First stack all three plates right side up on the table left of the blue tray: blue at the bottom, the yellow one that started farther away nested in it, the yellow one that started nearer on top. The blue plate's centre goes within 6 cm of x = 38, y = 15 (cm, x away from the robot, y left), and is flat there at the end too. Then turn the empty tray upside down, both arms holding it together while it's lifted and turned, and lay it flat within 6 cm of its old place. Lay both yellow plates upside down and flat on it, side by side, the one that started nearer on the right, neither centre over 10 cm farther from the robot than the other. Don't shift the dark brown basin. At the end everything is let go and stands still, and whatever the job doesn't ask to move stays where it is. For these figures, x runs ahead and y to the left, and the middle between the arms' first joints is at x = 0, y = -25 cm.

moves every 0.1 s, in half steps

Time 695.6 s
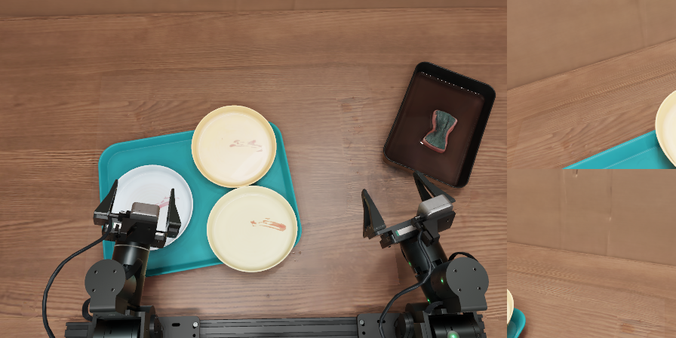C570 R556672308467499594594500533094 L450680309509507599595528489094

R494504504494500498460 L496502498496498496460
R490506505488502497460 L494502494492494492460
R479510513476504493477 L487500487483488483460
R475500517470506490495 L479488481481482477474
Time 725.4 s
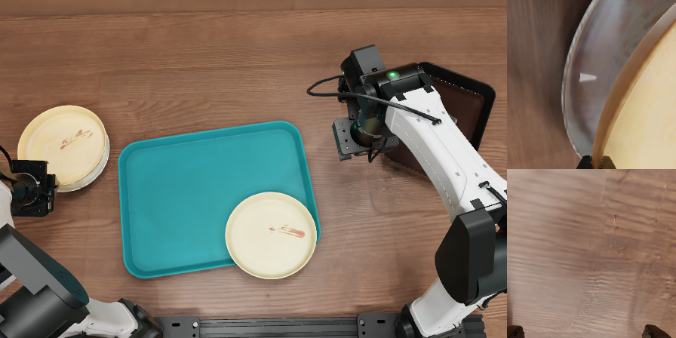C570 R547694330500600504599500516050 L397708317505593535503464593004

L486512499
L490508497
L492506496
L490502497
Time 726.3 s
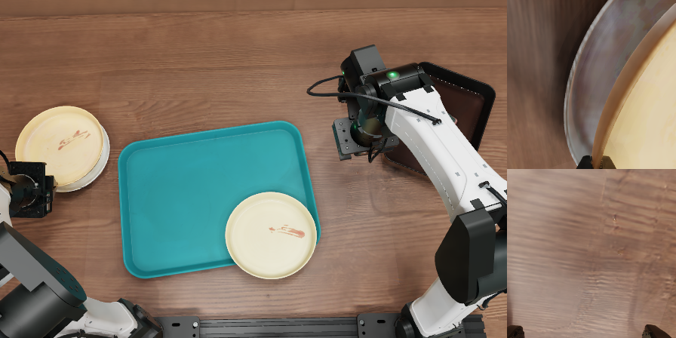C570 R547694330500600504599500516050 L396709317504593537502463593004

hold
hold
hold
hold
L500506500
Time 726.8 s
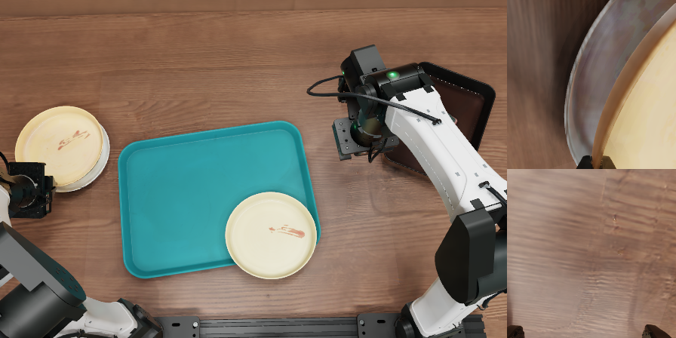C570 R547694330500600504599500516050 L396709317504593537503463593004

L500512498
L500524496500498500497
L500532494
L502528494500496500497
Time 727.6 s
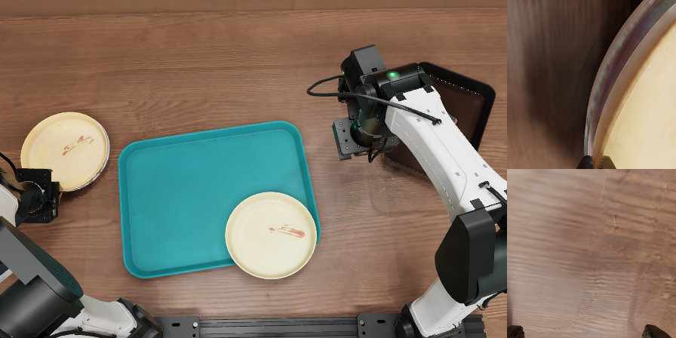C570 R547694330500600504599500516050 L396715316504593538502462593004

hold
L498500500500496498521
L498498500500496498521
L498498500500496500514
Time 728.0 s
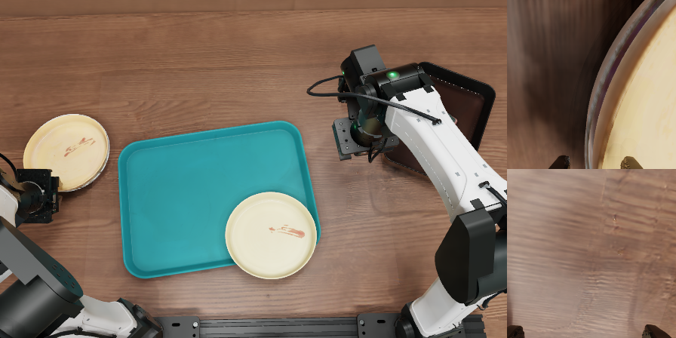C570 R547694330500600504599500516050 L396715316504592538502462592023

hold
hold
hold
L494474504502502504500
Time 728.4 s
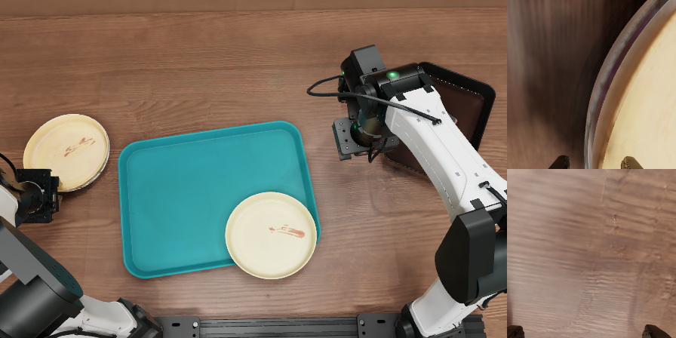C570 R547694330500600504599500516050 L396715316504592538500462592023

L489450509504502506500
L488420503506502508500
L480390503509502513500
L475370485511502513500
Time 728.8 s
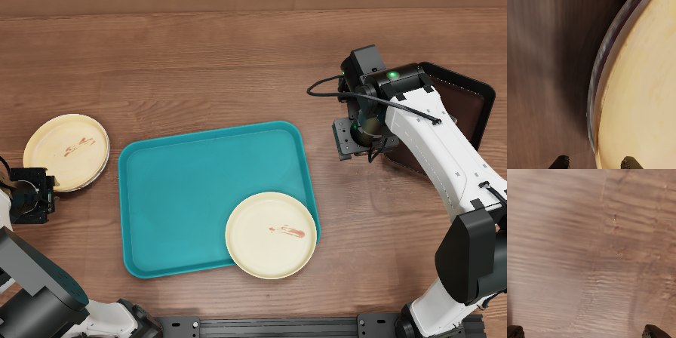C570 R547694330500600504599500516050 L397707314506593536499464593023

L474366468511504513500
L478386471511504513500
L483404481511508513500
L490436495509508511500
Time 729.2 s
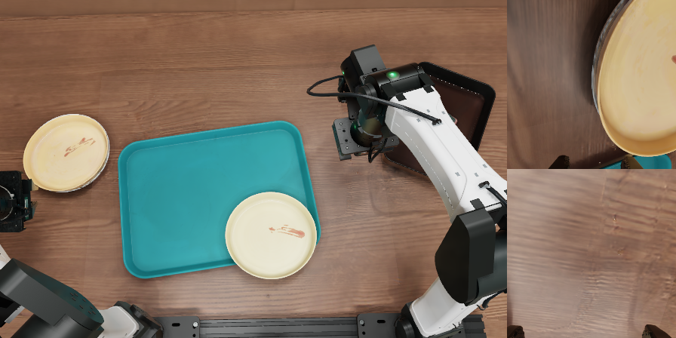C570 R547694330500600504599500516050 L395693307504593537498463593023

L492458504508508508500
L494468508508506508500
L494470508508506508500
L494470508508506508500
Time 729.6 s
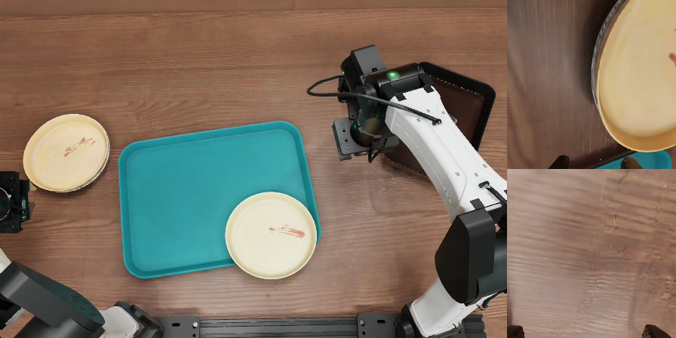C570 R547694330500600504599500516050 L395692307504593537500463593023

L494470508508504506500
L494472506506504506500
L496482504504502504500
L500492502
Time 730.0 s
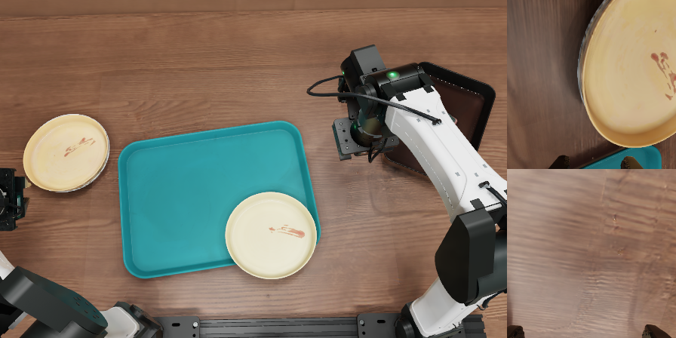C570 R547694330500600504599500516050 L394689308501592540503460592023

hold
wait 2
L514500497500506500505
L528500496498514498505
L557500489496526496500
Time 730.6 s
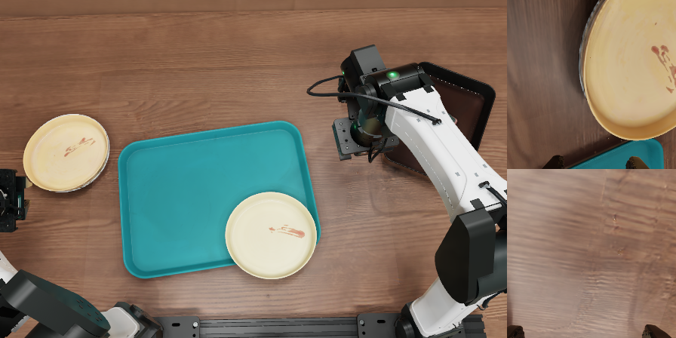C570 R547694330500600504599500516050 L395688307503592539505460592028

L577504486494538496500
L567508492496534496500
L575514488494538494500
L587522483490540491500
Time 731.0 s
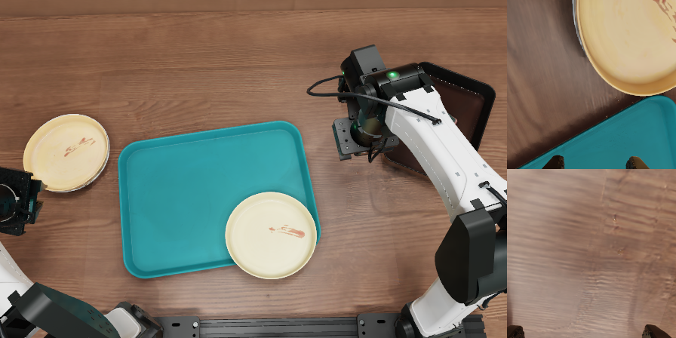C570 R547694330500600504599500516050 L405685306510592537520461590028

L577522484492536494500
L579518484494538494500
L585520481492540492500
L577522482490534491500
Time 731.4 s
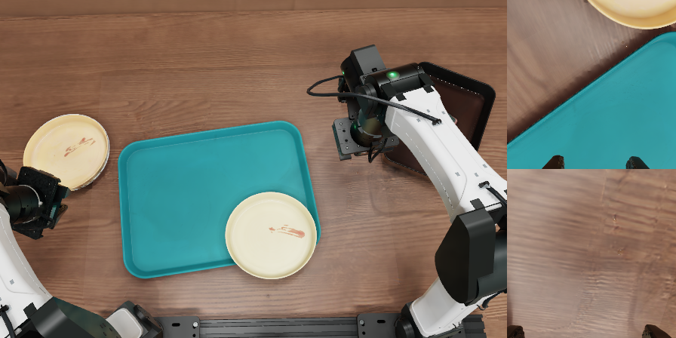C570 R547694330500600504599500516050 L416685304518593533536463586028

L577520480492536492500
L585520477490540491500
L575520480490534493500
L577518480492536494500
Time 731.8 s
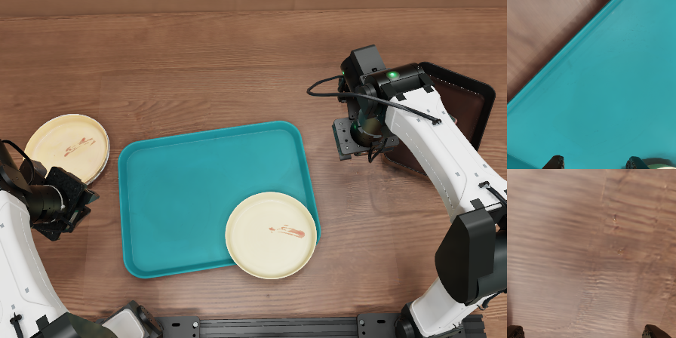C570 R547694330500600504599500516050 L427685302525593527551464578028

L584518475490538491500
L573520476490534491500
L573518476490534491500
L582520475488538491500
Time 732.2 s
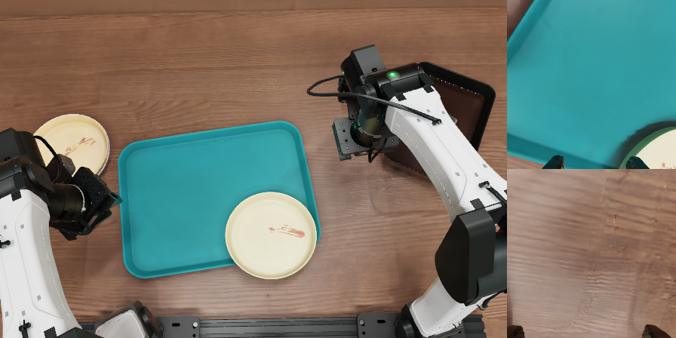C570 R547694330500600504599500516050 L438685300531593520564464568028

L571518476488532493500
L574518474488534493500
L580518470486536493500
L570518472488530493500
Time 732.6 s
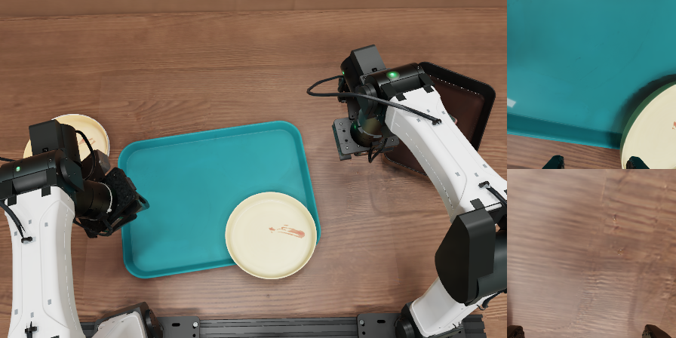C570 R547694330500600504599500516050 L450684298536593511575464555028

L570518472488532493500
L578518468486536493500
L568518470486530493500
L566520472484528493500
